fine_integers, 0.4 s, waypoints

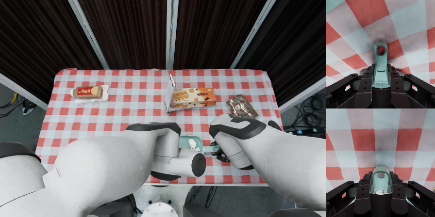R 351 -269 44, 0 32 -95, -100 -3 -1, 30. L 322 9 31, 22 49 -85, -92 40 0, 20. Camera 188 -44 886, 39 1 -92, 3 -100 0
35112,-26905,4389,-20726,20105,3265,3045,32154,930,3119,-14468,22096,4121,2032

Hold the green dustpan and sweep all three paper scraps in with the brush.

34962,-26469,4071,-20940,20257,3109,6833,32081,871,2769,-14473,22104,4130,5222
